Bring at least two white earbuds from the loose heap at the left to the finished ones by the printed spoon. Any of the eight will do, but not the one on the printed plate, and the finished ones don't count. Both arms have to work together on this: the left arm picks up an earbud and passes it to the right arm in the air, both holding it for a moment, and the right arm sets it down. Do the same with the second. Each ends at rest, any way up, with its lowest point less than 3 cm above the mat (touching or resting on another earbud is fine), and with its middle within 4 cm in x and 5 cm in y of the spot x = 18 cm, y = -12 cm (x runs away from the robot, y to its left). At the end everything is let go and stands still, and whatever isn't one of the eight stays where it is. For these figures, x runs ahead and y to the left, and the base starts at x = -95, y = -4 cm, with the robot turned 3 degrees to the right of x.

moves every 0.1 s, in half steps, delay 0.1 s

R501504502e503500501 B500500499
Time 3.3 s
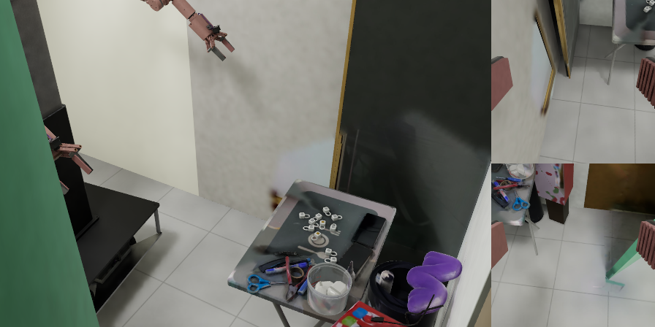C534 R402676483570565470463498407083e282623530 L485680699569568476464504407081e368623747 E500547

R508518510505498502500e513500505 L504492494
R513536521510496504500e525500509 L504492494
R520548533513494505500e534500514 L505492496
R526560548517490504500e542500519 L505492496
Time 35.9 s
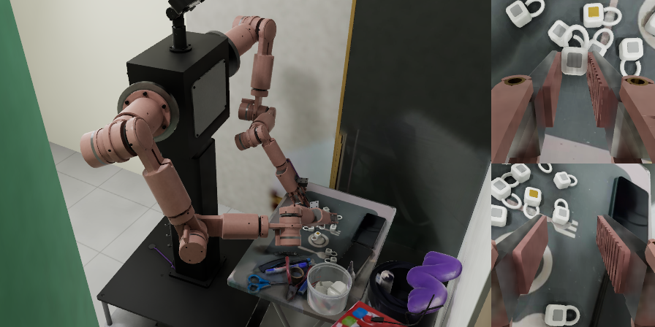C534 R569761546545565561589459478035e468708480 L556769572548587492472507404018e521712641 E500547

L518502491506534493500
L520500490506536493500
L520500490506536493500
L523500488505534491500e499512529
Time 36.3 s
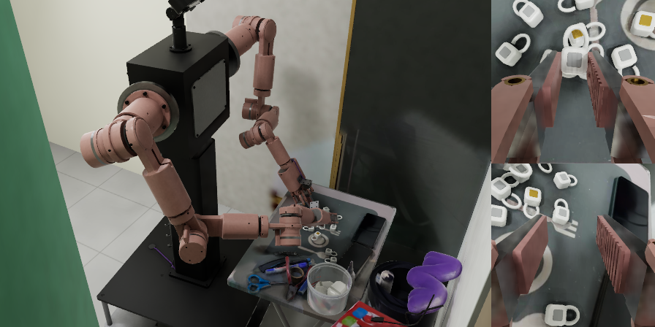C534 R569761546545565561589459478035e468708480 L560769570549585483448513416018e524714646 E500547

L523500488505536491500e489514531
L517504493504534494500
L520502492506534493500
L520500490506534493500e512506525
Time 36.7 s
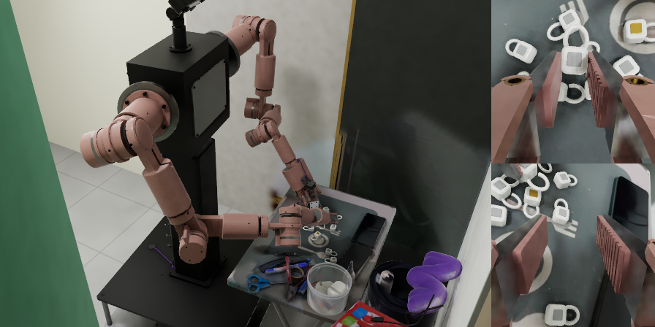C534 R569761546545565561589459478035e468708480 L564769567548583473428520433018e526716652 E500547

L521498489505536491500e502508525
L520502492504534494500
L521502489506534493500
L523498488505534491500e523498519
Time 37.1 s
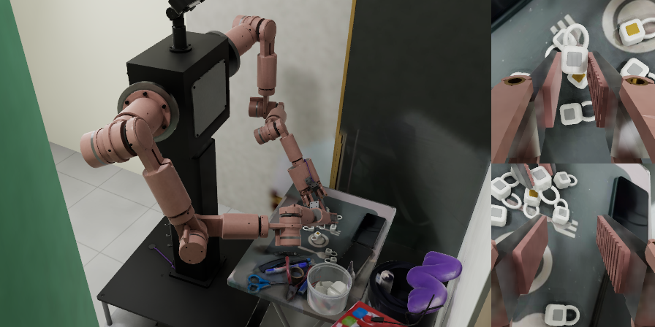C534 R569761546545565561589459478035e468708480 L568769564543582463414526457018e530716657 E500547

L521498489505536491500e516500519
L511502495503518497500
L511500495503516497500
L513498488505526496500
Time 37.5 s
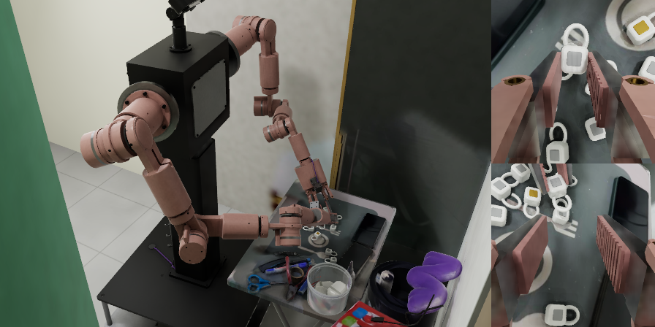C534 R569761546545565561589459478035e468708480 L571769562538582457408532479018e535715661 E500547

L514498492503522497500e509498507
L511496491502520495500e500502504
L507498491503520497500
L509498490502522495500
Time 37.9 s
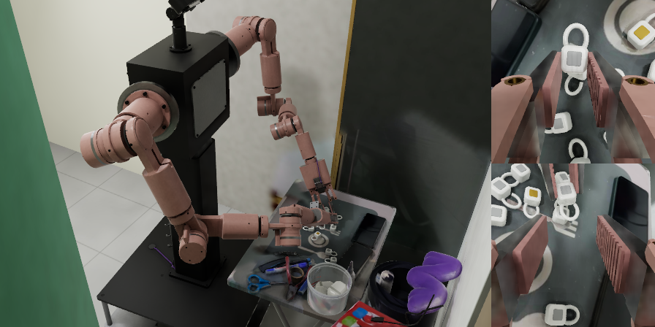C534 R569761546545565561589459478035e468708480 L573768560533582453406535494018e538714662 E500547

L507498495501512497500
L498494494503518497500
L492488486506532493500e519492499
L492484486504520494500e500498489
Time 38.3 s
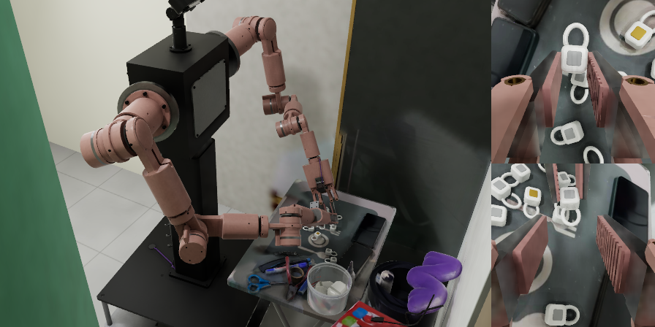C534 R569761546545565561589459478035e468708480 L574767558528582450408538510018e543712663 E500547

L489484485
L491488489
L494492491
L498496494
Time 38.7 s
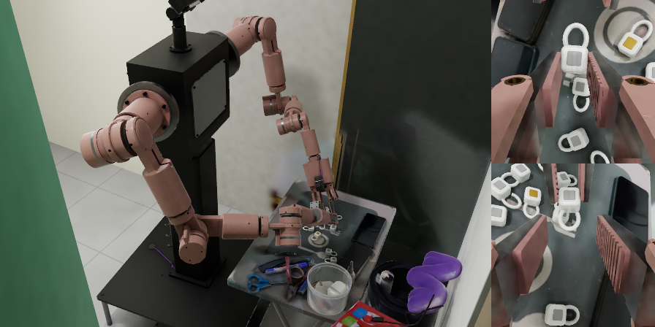C534 R569761546545565561589459478035e468708480 L572764556527582450409539515018e543711661 E500547

Le488506496
Le488506498
hold
hold
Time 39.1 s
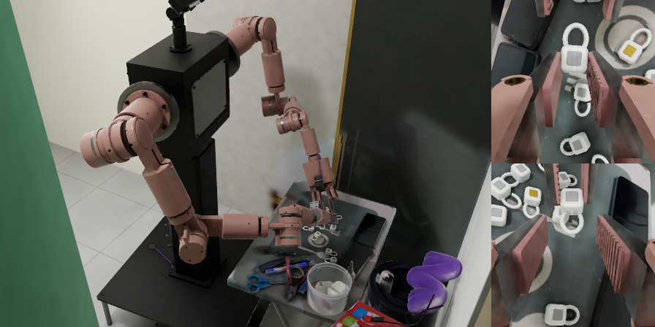C534 R569761546545565561589459478035e468708480 L572763555527582449409539515018e542712659 E500547

hold
L495494498
L491484493
L491480489
L490480487
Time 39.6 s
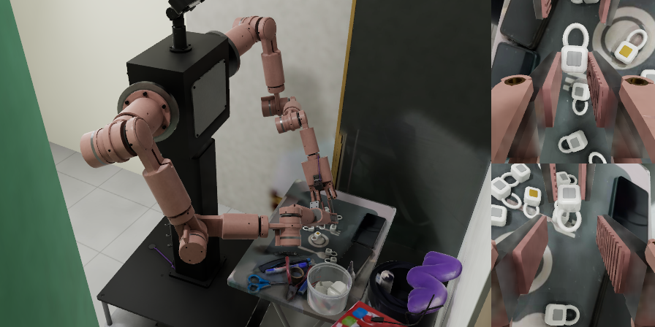C534 R569761546545565561589459478035e468708480 L571762555527582450409538515018e542712658 E500547

L492488490e481506484
L494492491e478508488
L496498495
hold
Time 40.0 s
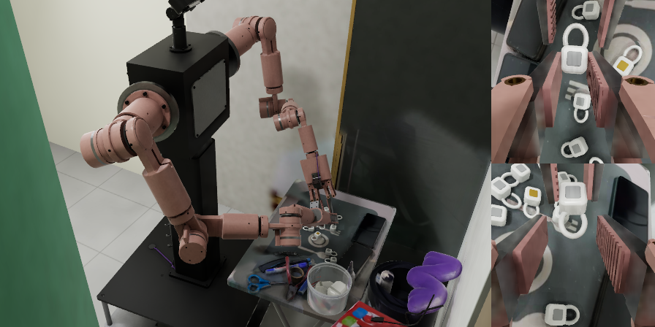C534 R569761546545565561589459478035e468708480 L569758552527582449409539515018e540712655 E500547

hold
hold
R500500500502500499477
R500500500500500500477
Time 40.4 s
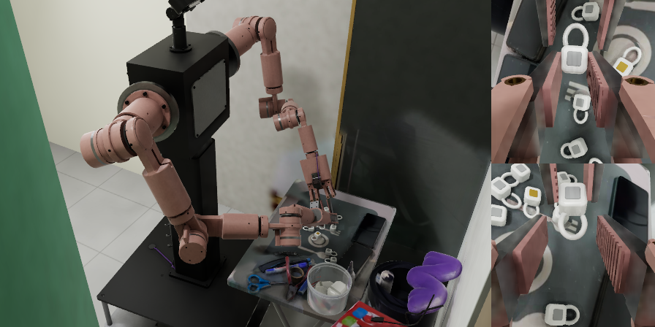C534 R569761546545565561589459478032e468708480 L569758552527582449409539515018e539712655 E500547

R499500498500500500485
R500500500500500500495
R500502500500500500495
R500500500500500500495
R500502500500500500505
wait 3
L498500501500500500515
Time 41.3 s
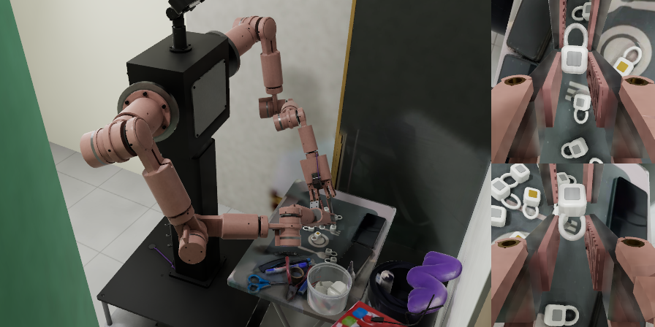C534 R569761546545565561588459478018e468708480 L569758552527582449409539515018e539712655 E500547

L501500502500500500515
L498494505500500500525
L495488509500500500516
R500502496499508507500 L495486513500500500510
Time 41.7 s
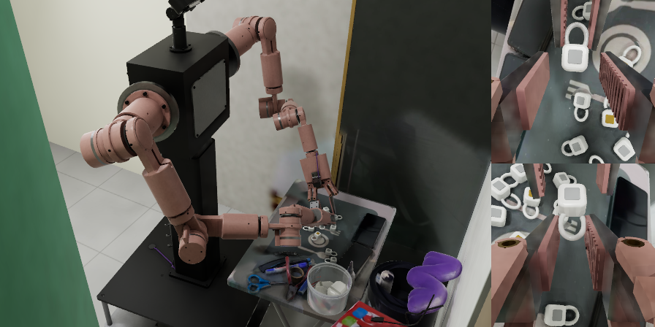C534 R569761546545565561589459478018e468708480 L569757552527582449409539515040e539712655 E500547

R503504492498518516500 L493484516e485508506
R509506490499520518500 L496490521497496503500e477514514
R511510485498520516500 L497498525492492507500
R513512484498520516500 L499504529492492507500
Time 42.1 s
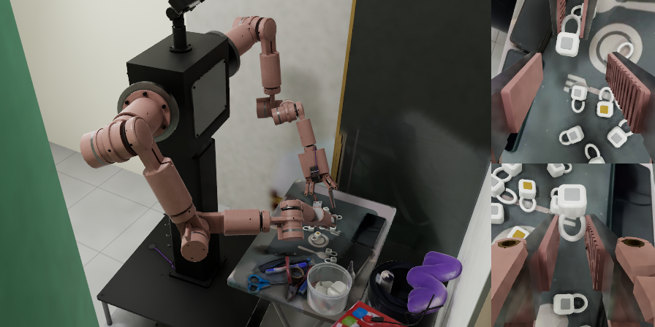C534 R570762544545571554589469467018e470707482 L567754556526582448408537513045e536714657 E500547

R511514485498520516500 L499506529494492507500
R511514485498520516500 L499508529495492509500
R511514485497520519500 L499508529495492509500
R512514487497520519500 L501508528494492507500
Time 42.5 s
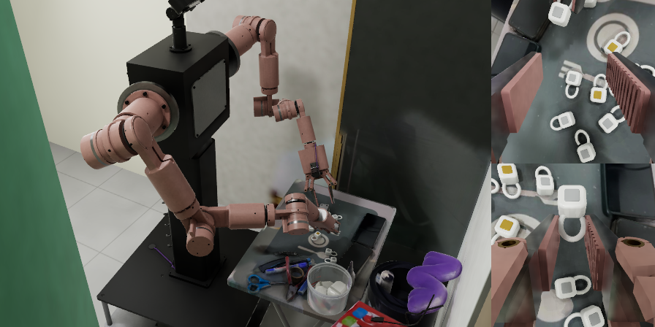C534 R572766540544577546586479453018e473705485 L568755562525580446406533505045e533716664 E500547

R512516487498520516500 L501508528494492507500
R508518488498520516500 L501510530494490507500
R507518491499520518500 L501510528494490507500
R508520493499520518500 L501510528494492507500
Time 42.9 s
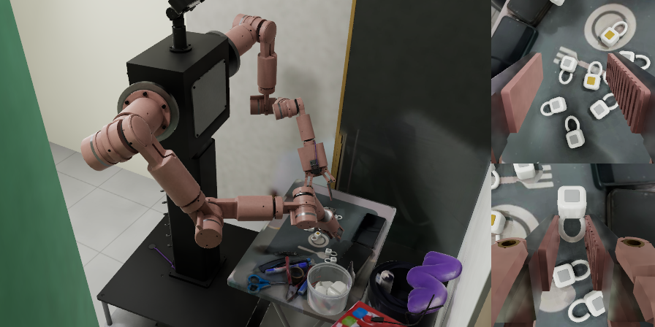C534 R574769537540584538580489440018e478700488 L567757567524579444404528498045e530718670 E500547

R506522493498520516500 L501510528494492507500
R503522497498520516500 L501512528495492509500
R500522500499520518500 L501512528495492509500
R501518502497510510500 L502510527494492507500
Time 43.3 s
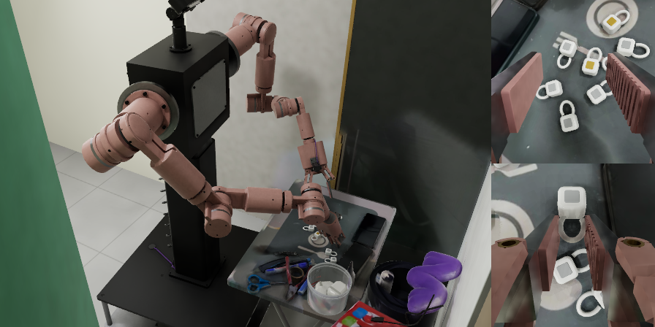C534 R575775535533589531570499429018e484695492 L568758573524578442403523491045e526719677 E500547

R502514504 L501512528492492507500
R501512502 L501512528492490507500
R500510500 L501514528495490509500
R500506500 L501512528495492509500
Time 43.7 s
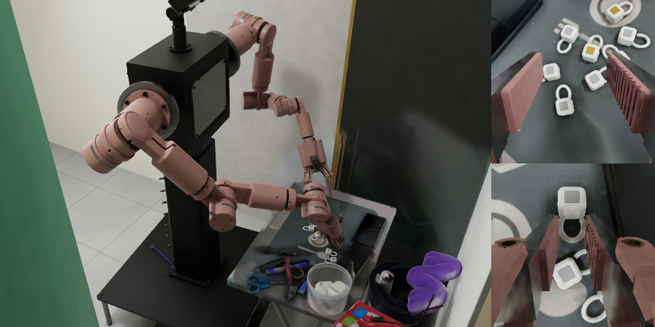C534 R575777536532590529568500427018e486692494 L568760578524576439403517483045e521719684 E500547

R498504501 L502512527494492507500
R500502500502500499514 L502514527494492507500
R500502500500500500508 L500514526494492507500
L500508517497494503500
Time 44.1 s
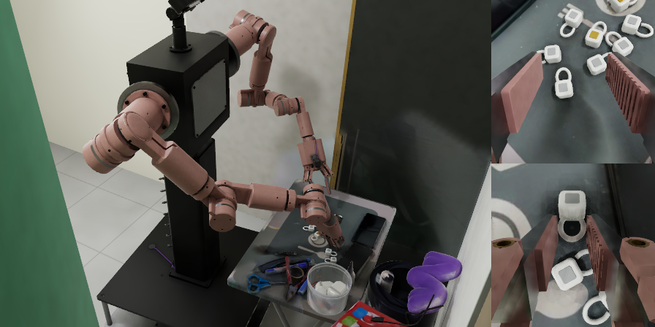C534 R575778536532590530568500427024e486692494 L569762583523574437403511477045e518719690 E500547

R500494500 L500508515497496503500
R499490498 L500508517496494506500e496496523
R499492498 L501510519498494505500
R497492499 L502508514497496503500
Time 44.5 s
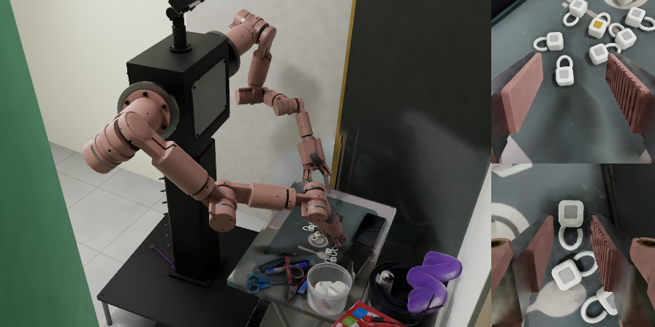C534 R575776536532590530568500427027e486692494 L569764587524573436404507473045e515718694 E500547

R497490499 L502510514497496503500
R499492498 L502510514497496503500
R501494497 L500508511497496503500
R499494498 L501508508497496503500
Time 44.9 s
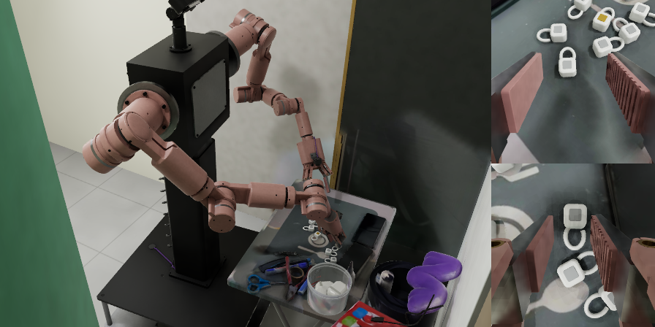C534 R575774536532590530568500427027e485692494 L569765589524572435405504470045e514717697 E500547

R497494499 L501508508
R499494498 L503508507497496503500
R499496498 L502508506
R499496498 L500508506499498503500
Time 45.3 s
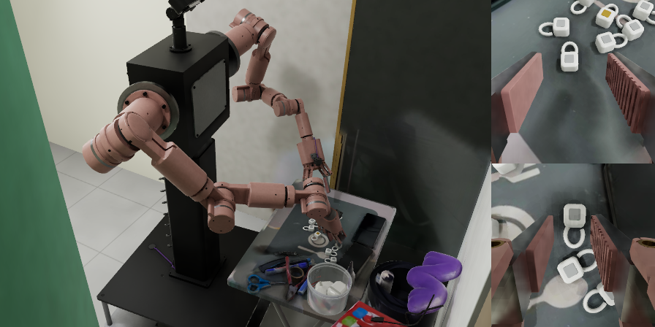C534 R575772536532590530568500427027e485693494 L570767591524571434405502467045e512717699 E500547

R499496498 L500506504
R499496498 L503506501
R497496499 L501504497
L501504497
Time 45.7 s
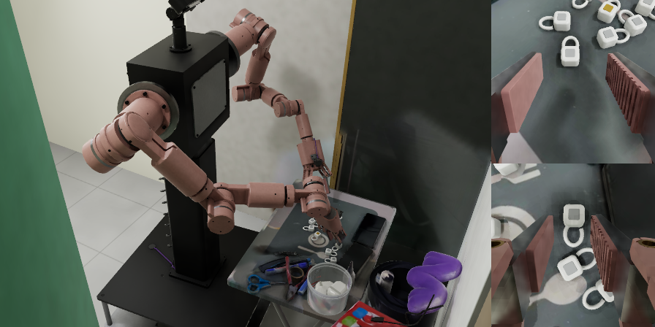C534 R574771536532590530568500427027e485693493 L570768591524571434406500467045e512717699 E500547

R500498500 L501504497
R500496500 L501504497
R499496498 L501504497
R499496498 L501502497
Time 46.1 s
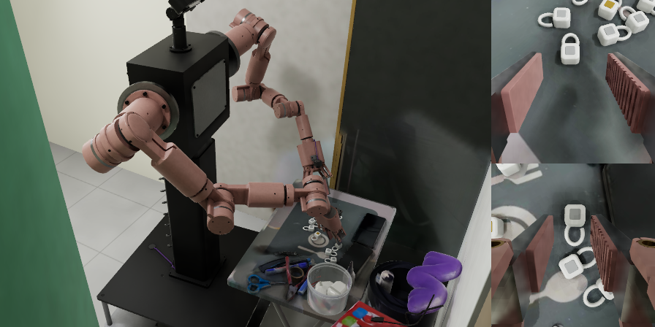C534 R574770536532590530568500427027e485694493 L570769591524571434406500467045e512717699 E500547

L501502497
L501504497
L501504497
L503504497
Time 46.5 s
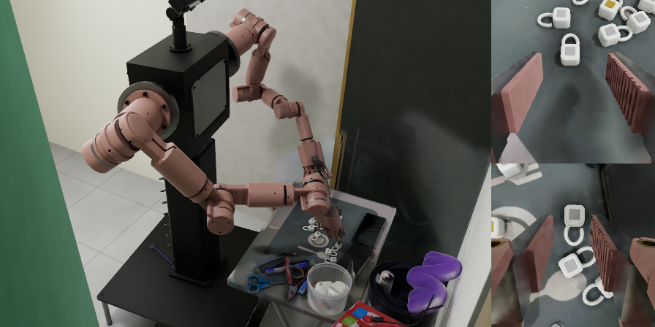C534 R574770536532590530568500427027e485694493 L570770591524571434406500467045e513717699 E500547

L503502497
L500502496
hold
hold
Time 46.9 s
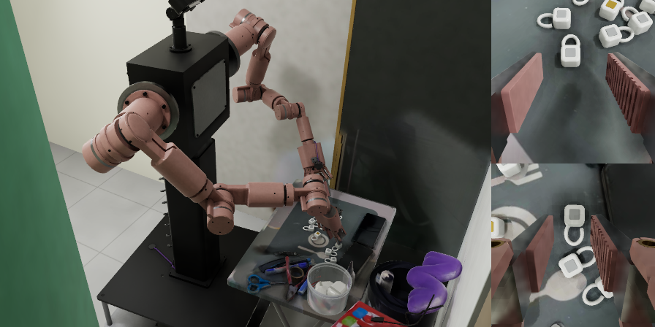C534 R574770536532590530568500427027e485694493 L570770590524571434406500467045e513717698 E500547

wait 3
L506508493500498500491
L510514487500498500491
L510514483498500501493
L510516483
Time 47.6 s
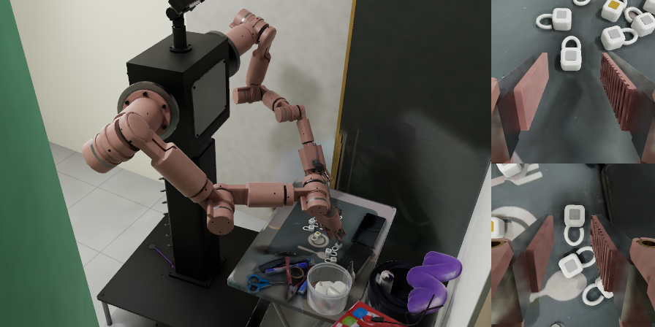C534 R574770536532590530568500427027e485694493 L571772588524571434406500466037e513718696 E500547

L509516485
L505516487
L503510490
L503508492
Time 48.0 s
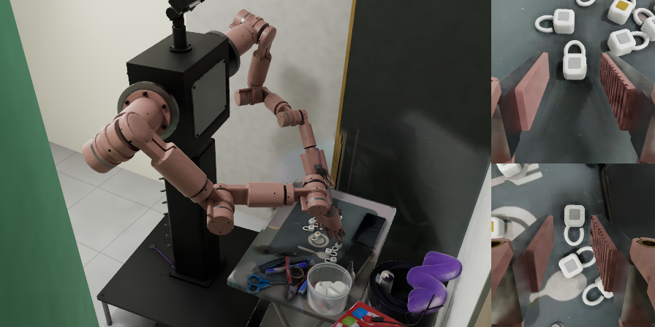C534 R574770536532590530568500427027e485694493 L573775585524571434406500466037e515718694 E500547

L505510491
L503508492
L501506493
L501504497
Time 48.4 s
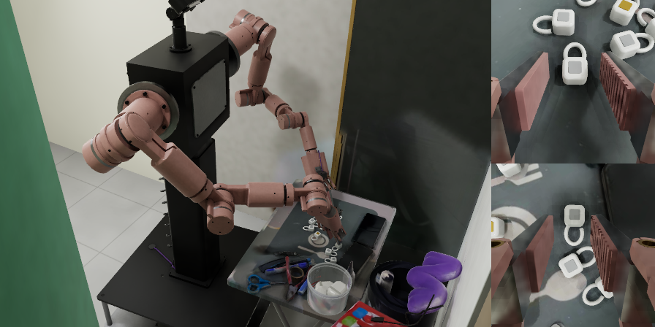C534 R574770536532590530568500427027e485694493 L574777584524571434406500466037e515718692 E500547

L501502497
L500502500500500500476
L500502500500500500475
L500502500500500500484
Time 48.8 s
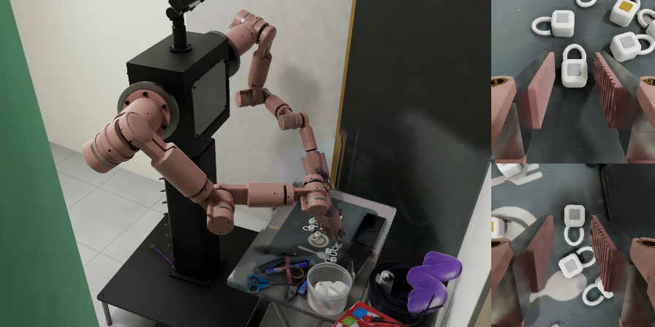C534 R574770536532590530568500427027e485694493 L574777583524571434406500466023e516719692 E500547

L500500500500500500495
L500502500500500500495
L500502500500500500495
L500494500500500500505
L500486500
L500480500
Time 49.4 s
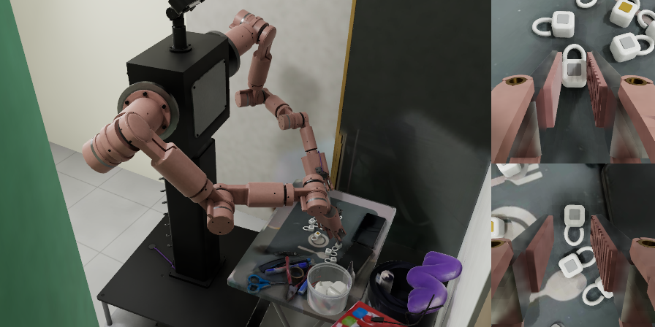C534 R574770536532590530568500427027e485694493 L574776583524571434406500466017e516719692 E500547

L500476500
L500476500
L502476499
L501486497
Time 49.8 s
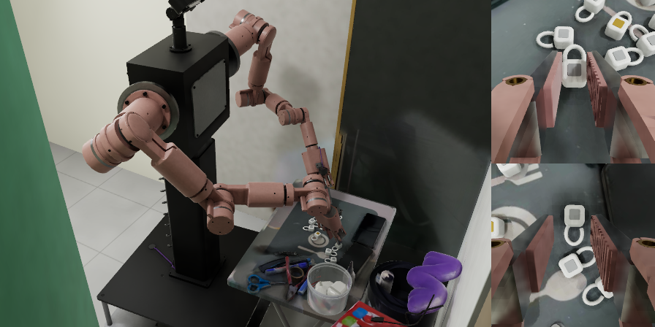C534 R574770536532590530568500427027e485694493 L574771583524571434406499466017e516719692 E500547

L499496498
hold
hold
R498500505502494495509 L500498489500506496500
R494500511503488490509 L500494478501512491500
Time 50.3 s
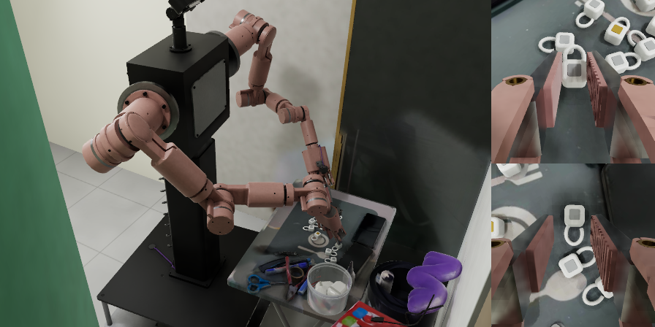C534 R574769536533590530569499428028e484694493 L574770583524571433406500467017e517718691 E500547

R492504512502488488507 L501494476502514488500
R495502513502488488500 L503494475501516487500
R492502512502486488500 L502494473499516487500
R492500512502486488500 L502496473500516489500
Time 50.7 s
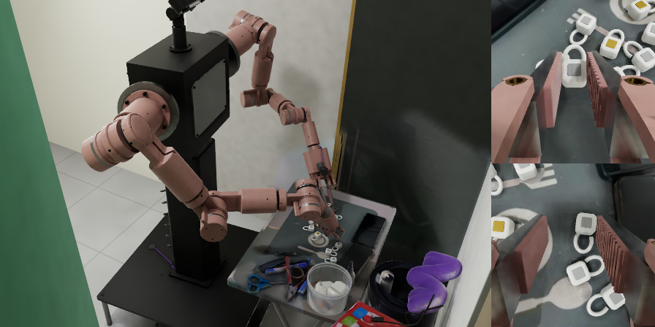C534 R573769539537586535575495435035e480699491 L574768578523569431403509477017e522718690 E500547

R492502512500488489500 L502498473502516488500
R495500513500486489500 L502498473502516488500
R495500513502486488500 L502498473500516489500
R494500511502488488500 L503498475500514489500
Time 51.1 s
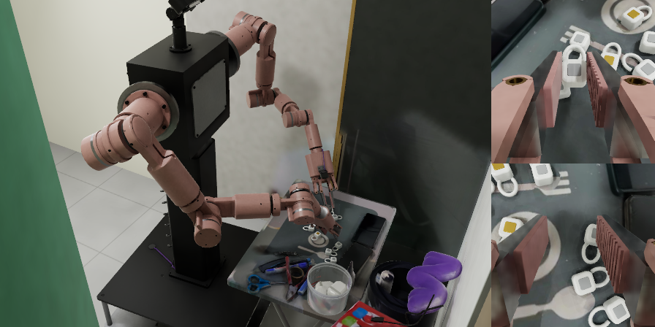C534 R571769542540583540581488443035e476703489 L574768572520568429402517489017e528717689 E500547

R493500514502486488500 L502498473500514489500
R493498514502486488500 L502498473500516489500
R494498511502488488500 L502498473501516487500
R494498511502486488500 L502496473501516487500
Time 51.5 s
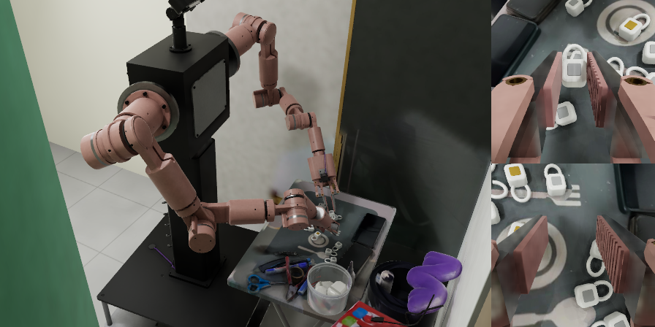C534 R570768544543578545585481451035e472705487 L575767566517566427403525500017e534716687 E500547

R496500506500492496500 L500498485500510494500
R498498505500494496500 L501498487500508496500
R497494508501490491500 L499498481501510491500
R496498506501492493500 L500498483501508491500
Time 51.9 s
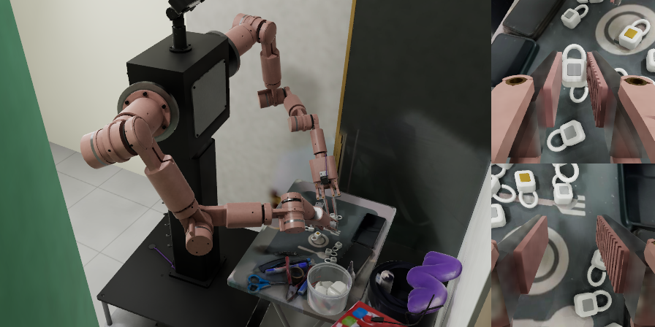C534 R569767546544575549587477457035e470707486 L575767562515566426405531508017e539714685 E500547

R497496503501492493500 L498498486500508496500e524492495
R498492501501492493500 L498496486500510494500e528488495
R500494500501492493500 L498496486501510491500
R500496500500494496500 L498498490500506496500
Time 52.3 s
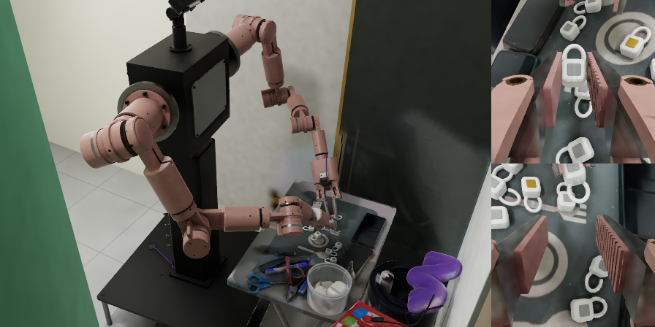C534 R569766547545572552588472463035e469708484 L574766559513565425408535515017e543712684 E500547

R500494500500494494500 L495492489500510494500
R500488500500488489500 L492486486500514489500
R500486500502486488500 L489484485501508493500
R500486500503488490500 L490486485
